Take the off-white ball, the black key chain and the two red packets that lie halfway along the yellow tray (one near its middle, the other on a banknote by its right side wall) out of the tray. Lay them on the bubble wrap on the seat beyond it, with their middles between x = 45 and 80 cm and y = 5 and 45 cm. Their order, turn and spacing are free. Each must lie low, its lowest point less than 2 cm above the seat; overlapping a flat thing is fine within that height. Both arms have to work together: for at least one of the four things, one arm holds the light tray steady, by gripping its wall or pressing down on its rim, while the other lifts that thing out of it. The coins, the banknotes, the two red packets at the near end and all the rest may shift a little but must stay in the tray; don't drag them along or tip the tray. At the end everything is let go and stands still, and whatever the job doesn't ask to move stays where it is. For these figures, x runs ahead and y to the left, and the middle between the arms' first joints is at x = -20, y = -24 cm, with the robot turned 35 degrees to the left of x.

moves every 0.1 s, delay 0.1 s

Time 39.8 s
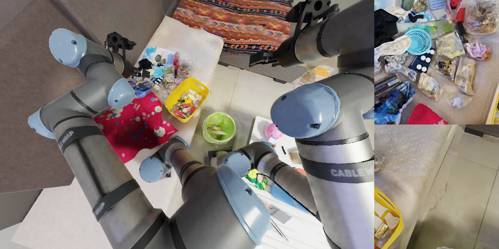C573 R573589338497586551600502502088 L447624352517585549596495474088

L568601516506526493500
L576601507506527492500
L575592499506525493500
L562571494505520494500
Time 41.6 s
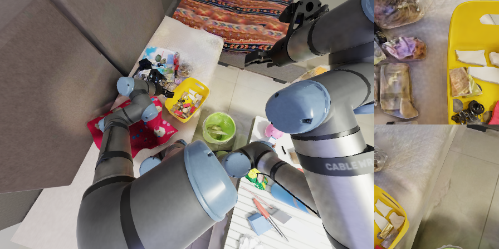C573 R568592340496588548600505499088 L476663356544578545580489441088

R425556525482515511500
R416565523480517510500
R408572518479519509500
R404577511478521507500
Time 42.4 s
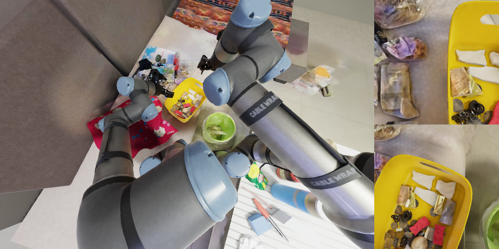C573 R529622348493598520594513467088 L475663356543578545580489441088

R427569480483520497500
R438561479485518496500
R451550480489515496500
R465537484492511496500
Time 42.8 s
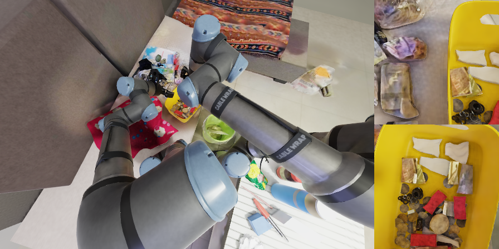C573 R511639343497600506587505450088 L475663356543578545580489441088

R478524489495507497500
R487514493497504498500
R493508496
R497504498
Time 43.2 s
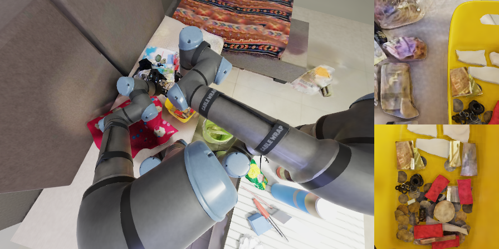C573 R504646340500600501583500444088 L475663356543578545580489441088

R498503499
hold
hold
hold
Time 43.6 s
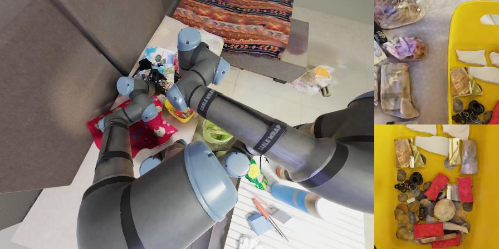C573 R503647340500600500583500444088 L475663356543578545580489441088

hold
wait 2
R500500500 L501504500500500500493
R500501500 L503508501500500500493
R500505499 L504513501500500500486
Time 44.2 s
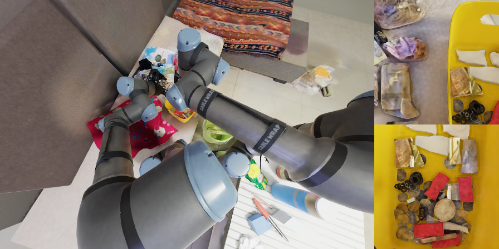C573 R503647340500600500583500444088 L475663356543578545580489441088

R500508499500501500500 L506516501500500500486
R500513498500502500500 L506518501500500500482
R499517498 L507519501500500500486
R499519497500503500493 L507519502500500500481
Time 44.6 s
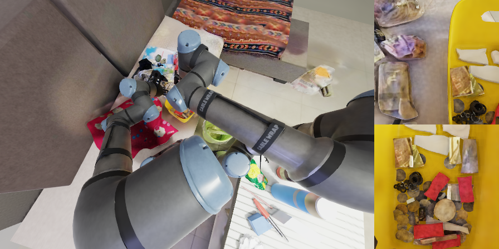C573 R503649340500600500582500443088 L477666356543578545580489441076

R499521497500504500493 L507519502499500500486
R498522497500504500490 L507519502499500500482
R498523497500504500490 L506518501499499500486
R498523497500504500492 L505514501500499500489
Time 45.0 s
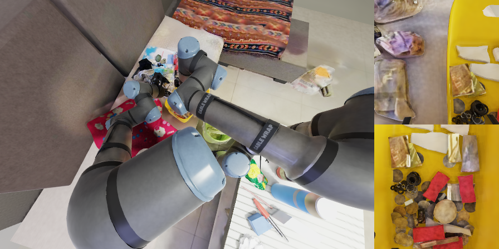C573 R503654339500600500581500441082 L478670357543578545580489441061

R498524497500504500495 L503510500500499500494
R499524497500504500494 L502506500500500500460
R499524497500504500495 L501504500500500500460
R499524497500504500494 L501502499500500500460
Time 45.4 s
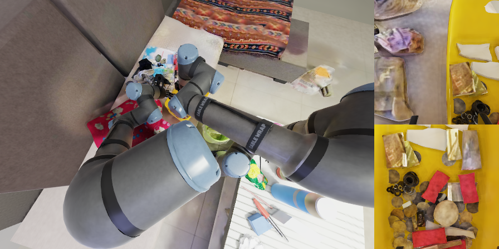C573 R502659338500600500579500438076 L479673357543578545580489442053

R499523497500504500495 L501501499500500500460
R498523496500504500493 L501501499499500500460
R498522497500504500495 L500500500499500500469
R499518497 L500500500499500500484
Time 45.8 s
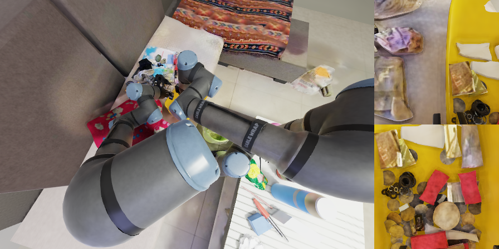C573 R502665338500600500577500436071 L479673357543578545580489441014

R499517497500503500494 L499500500500500500487
R499515498 L499499501500500500490
R499515498
R499514498500502500495
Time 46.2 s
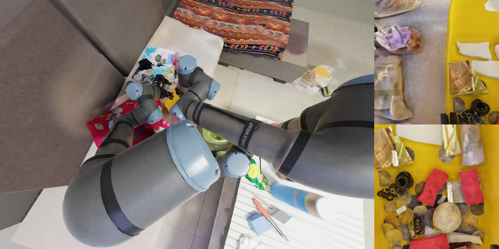C573 R502669337500600500575500434067 L479674357543578545580489442004

R499513498
R499512498500502500500
R499511498
R499509499
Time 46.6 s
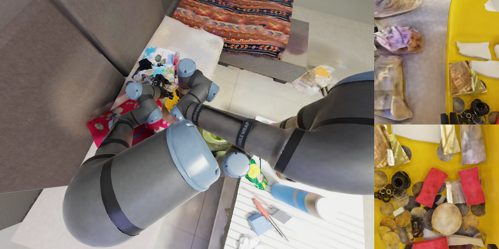C573 R502672337500600500574500433063 L479674357543578545580489442004

R499508499500502500500
R499508499
R500508499
R500507499
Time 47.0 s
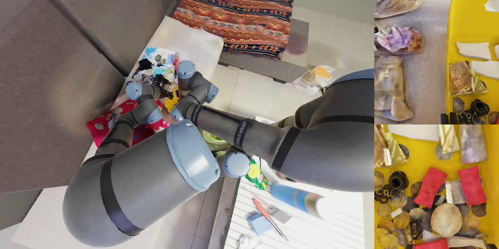C573 R501674336500600500573500432062 L479673357543578545580489441004

R500507499
R500506499500501500500
R499505499
R499504499
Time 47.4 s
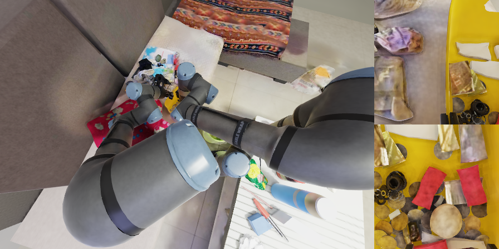C573 R502676336500600500573500431062 L479673357543578545580489441004

R499504499
R500504500
R500504500500501500500
R500504500
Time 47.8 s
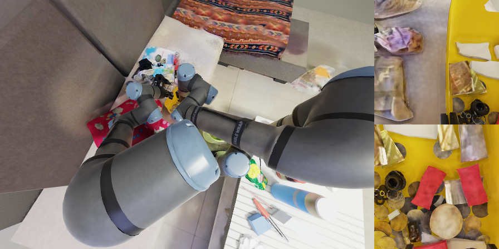C573 R501677336500600500572500431062 L479673357543578545580489441004

R500504500
R500504499
R500504499
R500504499500501500500
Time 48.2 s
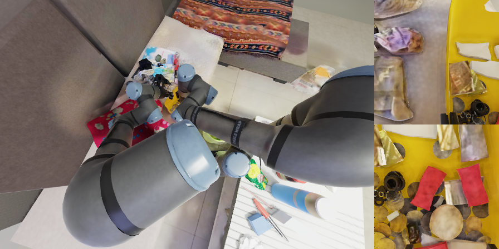C573 R501678336500600500572500430062 L479673357543578545580489441004

R500504499
R500503500
R500503500
hold
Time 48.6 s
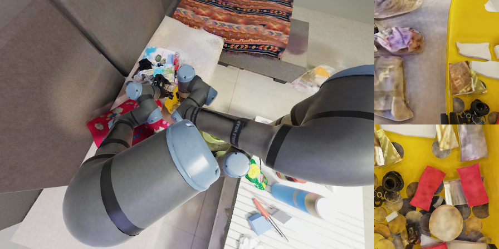C573 R501679336500600500571500430062 L479673357543578545580489442004

hold
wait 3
R500506500
R500511501
R501517501
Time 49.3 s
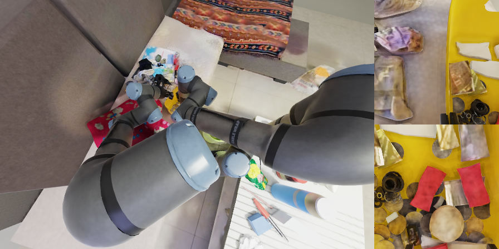C573 R501680336500600500571500430062 L479673357543578545580489442004

R501516501
R501518501
R501519501
R501521501
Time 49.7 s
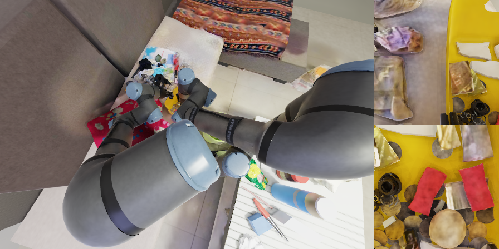C573 R501684336500600500571500430062 L479673357543578545580489442004

R501523501
R501524501
R501522501
R501522500
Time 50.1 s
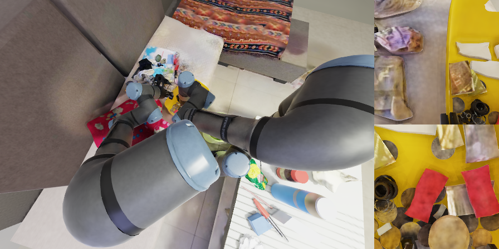C573 R502689336500600500571500430062 L479673357543578545580489442004

R501522500
R501523500
R501519500
R501515500
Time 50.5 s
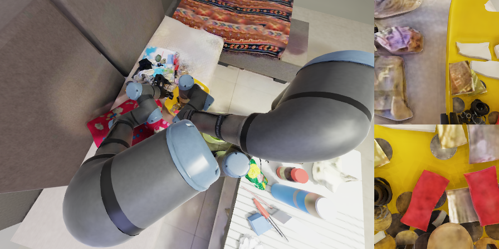C573 R502694336500600500571500430062 L479673357543578545580489441004

R500512500
R500508500
R500505500
R500503500500500500460
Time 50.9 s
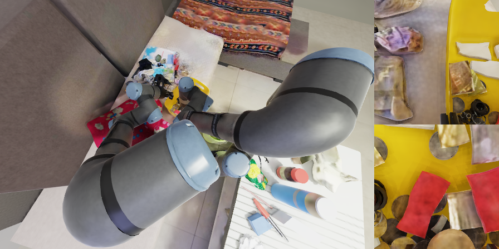C573 R502698336500600500571500430062 L479673357543578545580489441004

R500501500500500500460
R500500500500500500460
hold
R500499500500500500460
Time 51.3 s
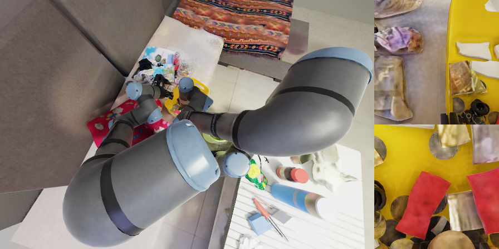C573 R502698336500600500571500430046 L479673357543578545580489441004

R500499500500500500460
R500499500500500500460
R500499500500500500460
hold
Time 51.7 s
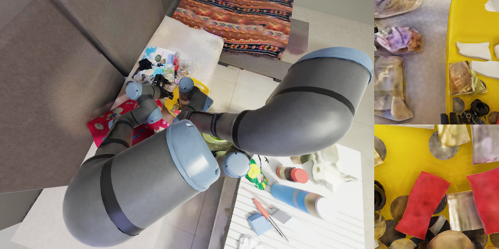C573 R502698336500600500571500430040 L479673357543578545580489441004

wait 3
R500494501
R500488501
R500471501
R500455501
R505439504500498500490
R511427507500496500490
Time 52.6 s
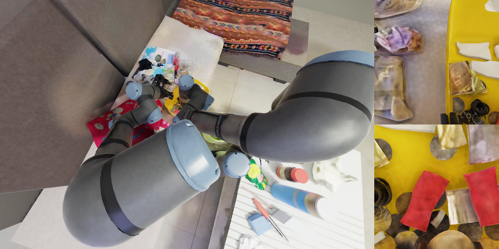C573 R502692336500600500571500430040 L479673357543578545580489441004

R520421513500492500490
R528419518500488500490
R533419521500486500490
R537420524500484500490
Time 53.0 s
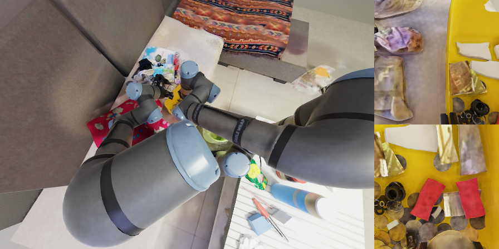C573 R506674339500600500575500434040 L479673357543578545580489441004

R537424523500484500490
R536428523500485500490
R530441519500487500490
R524454515500490500490
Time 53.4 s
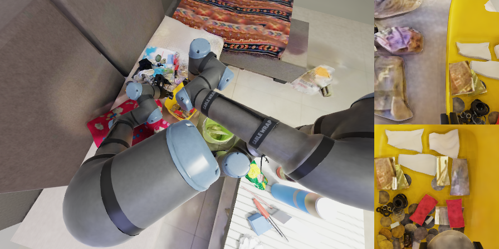C573 R514656345500600500583500444040 L479673357543578545580489441004

R516470509500494500490
R509482505500496500490
R505491503
R502496502
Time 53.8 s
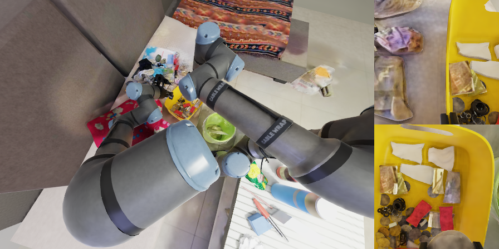C573 R519647347500600500586500450040 L479673357543578545580489441004

R501498501
hold
hold
hold
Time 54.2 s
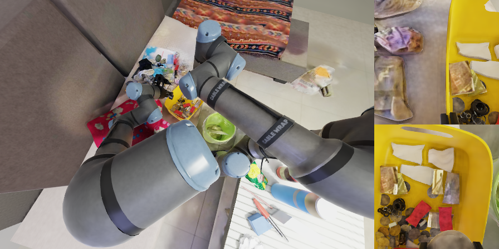C573 R519646348500600500587500451040 L479673357543578545580489441004

hold
R499500504
R495498514
R490497531500499500490
R484496551499497500490
R479497573499496500490
R476500594500495500490
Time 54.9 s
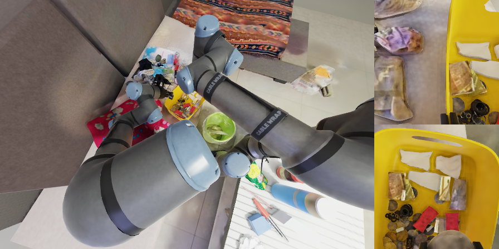C573 R517645354500600500587500451040 L479673357543578545580489441004

R476507612500494500490
R479517628500493500490
R485517602500495500490
R491527610500494499490
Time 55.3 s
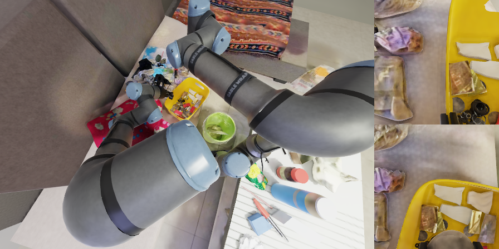C573 R511645379500600500590500456040 L479673357543578545580489441004

R497539616500494499490
R505552628500493499490
R507546602500495500490
R514556604500494500490
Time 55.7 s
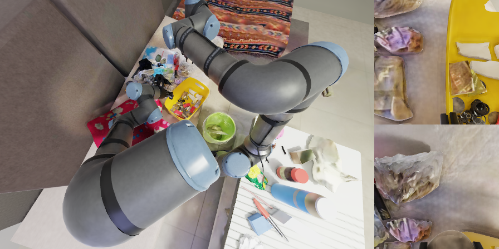C573 R509653407500600500592500460040 L479673357543578545580489441004

R521565602500494500490
R529575604499494500490
R525562580499495500490
R529566575499495500490
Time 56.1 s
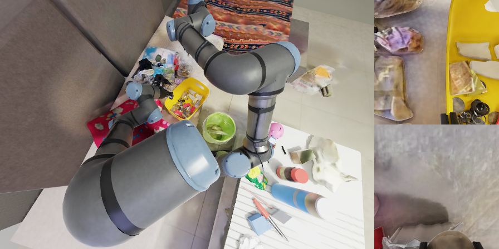C573 R514667432500600500594500465040 L479673357543578545580489441004

R532566566500496500490
R533566560500496500490
R532561551500496500490
R525549537
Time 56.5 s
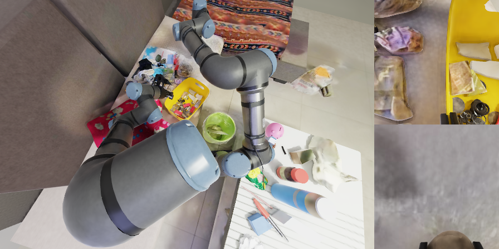C573 R521682449500600500595500468040 L479673357543578545580489441004

R517534524
R510521513
R505512506
R503507503
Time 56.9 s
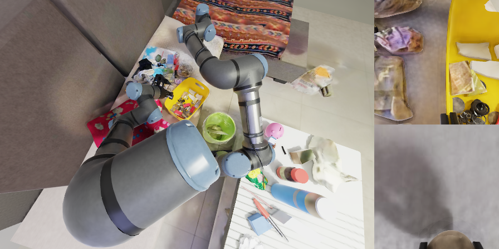C573 R526691456500600500595500470040 L479673357543578545580489441004

R501505501
R501504500
R500503500
hold
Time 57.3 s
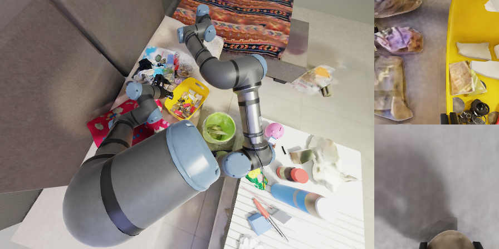C573 R526692456500600500596500470040 L479673357543578545580489441004

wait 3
R500503499
R500506499
R500507500
R500508500
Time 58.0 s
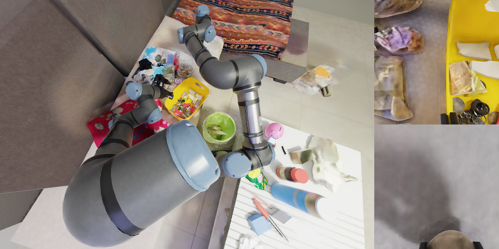C573 R526693456500600500596500470040 L479673357543578545580489441004

R500507500500500500514
R500505500500500500513
R500503500500500500513
R500502500500500500513
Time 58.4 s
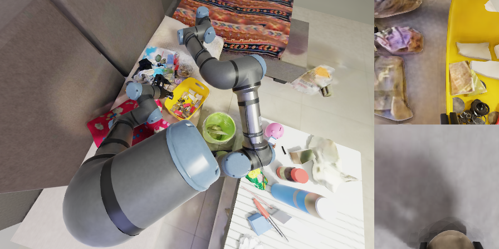C573 R526694456500600500596500470040 L479673357543578545580489441004

R500501499500500500513
hold
hold
hold
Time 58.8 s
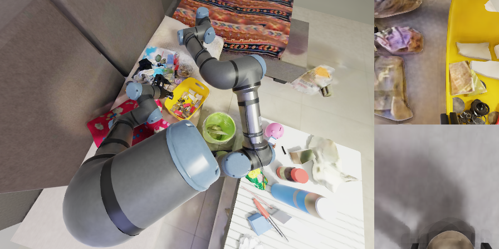C573 R526695456500600500596500470054 L479673357543578545580489441004

hold
R500498501
R500497501
R499497501
R499487501
R499478500
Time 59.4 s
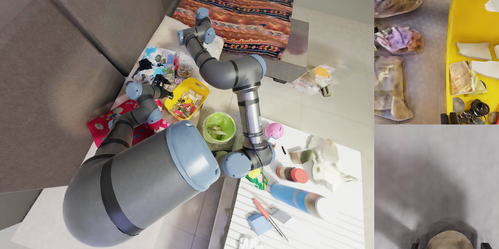C573 R526695456500600500596500470054 L479673357543578545580489441004

R498461488
R497448477
R495439463500500500505
R494436453499500500505
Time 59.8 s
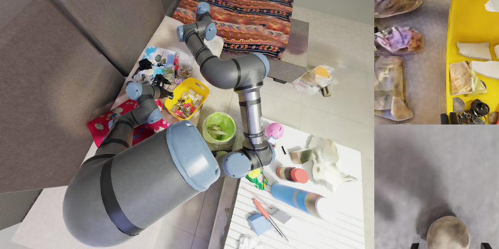C573 R526687454500600500596500470054 L479673357543578545580489441004

R494434446499500500508
R493434442500500500508
R493434440500500499508
R493434439500500499506
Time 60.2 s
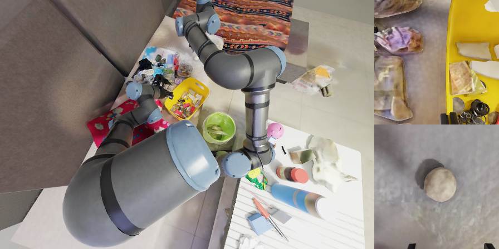C573 R524670442500600500596500470059 L479673357543578545580489441004

R494443447500500499505
R496452455
R497468469
R499481480
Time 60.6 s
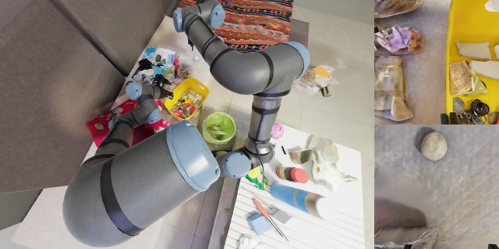C573 R523656430500600500596500470065 L479673357543578545580489441004

R499491489
R500497494
R500500497
hold
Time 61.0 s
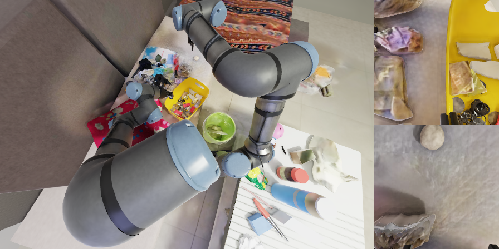C573 R522652426500600500596500470065 L479673357543578545580489441004

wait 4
R499501498500499500500
R495502491500495501500
R489505480499488501500
R482507466499480501500
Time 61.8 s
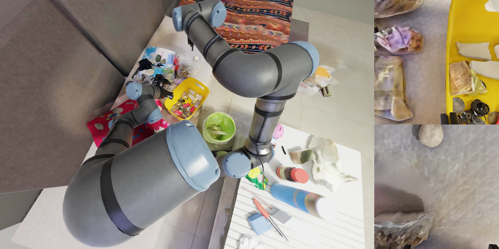C573 R522653425501600500596499472065 L479673357543578545580489441004

R476511450499472501500
R472516434499465501500
R471520420499459502500
R473525407499454502500
